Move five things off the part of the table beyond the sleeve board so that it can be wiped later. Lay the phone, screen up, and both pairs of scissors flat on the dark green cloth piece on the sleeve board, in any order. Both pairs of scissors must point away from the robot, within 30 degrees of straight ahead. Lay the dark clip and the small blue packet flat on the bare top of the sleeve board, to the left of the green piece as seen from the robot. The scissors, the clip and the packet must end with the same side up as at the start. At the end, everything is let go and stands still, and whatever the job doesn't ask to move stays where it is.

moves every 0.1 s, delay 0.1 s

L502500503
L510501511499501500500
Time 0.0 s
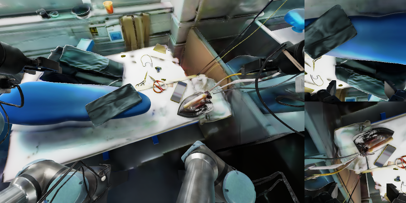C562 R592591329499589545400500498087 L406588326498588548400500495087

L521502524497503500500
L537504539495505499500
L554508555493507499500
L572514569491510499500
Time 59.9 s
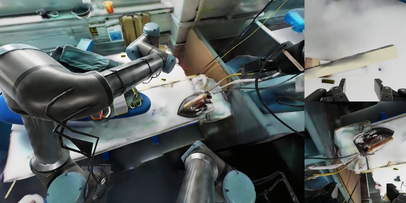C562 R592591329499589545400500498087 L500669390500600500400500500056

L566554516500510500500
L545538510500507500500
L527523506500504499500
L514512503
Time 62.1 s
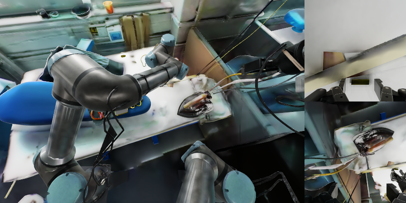C562 R592591329499589545400500498087 L519686396500600500401500511056

L499504501
L499504501
L499504500
L499505500
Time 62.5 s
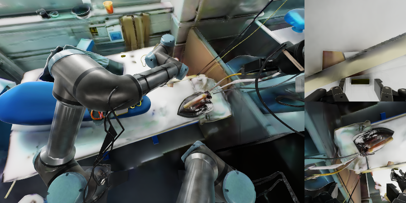C562 R592591329499589545400500498087 L519687397500600500401500511056

L498505500
L498505500
L498504500
L498503500
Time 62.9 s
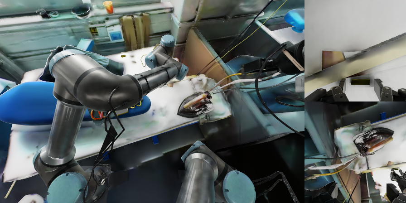C562 R592591329499589545400500498087 L519687397500600500401500511056

L499502499
L499502499
L499501499
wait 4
L500499501500500500460
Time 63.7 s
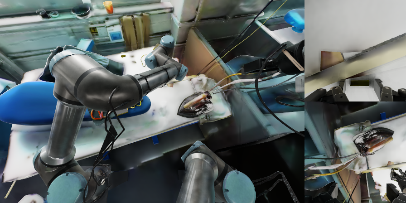C562 R592591329499589545400500498087 L519688397500600500401500511056

L500499501500500500460
L500499500500500500460
hold
L500499500500500500460
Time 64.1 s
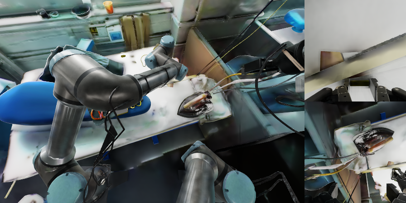C562 R592591329499589545400500498087 L519688397500600500401500511038

L500499500500500500465
L500499500500500500465
L500499501500500500465
L501496501
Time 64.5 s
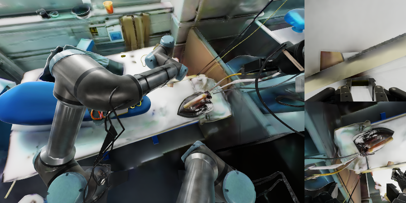C562 R592591329499589545400500498087 L519688397500600500401500511035

L500492501
L500479500
L500467500
L492455496
L484447492
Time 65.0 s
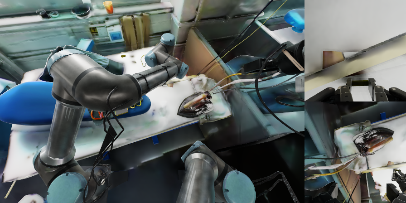C562 R592591329499589545400500498087 L519684397500600500401500511035

L469443485
L457441479
L447441474
L441440471
